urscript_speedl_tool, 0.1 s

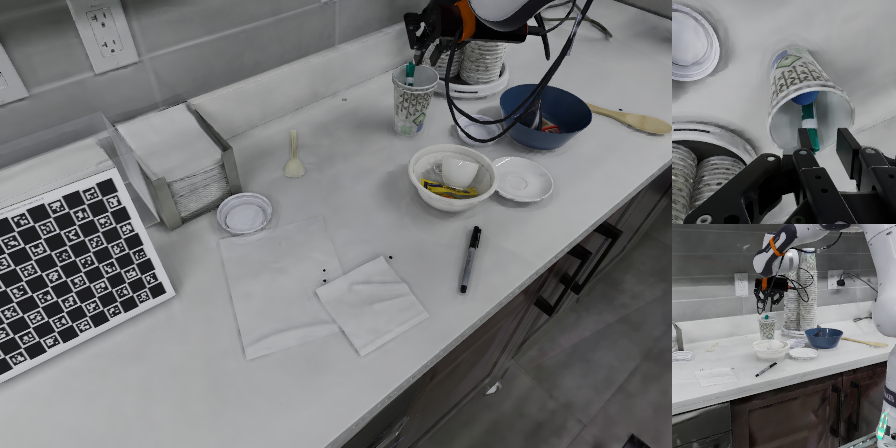R 168 406 783, -17 92 36, -98 -12 -16, 26. Camera 579, 1 74 68, 100 -1 0

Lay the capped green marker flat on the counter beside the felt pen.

speedl(in_tool([0.000, 0.000, 0.000, -0.02, 0.02, -0.03]), a=5)
rq_move(181)
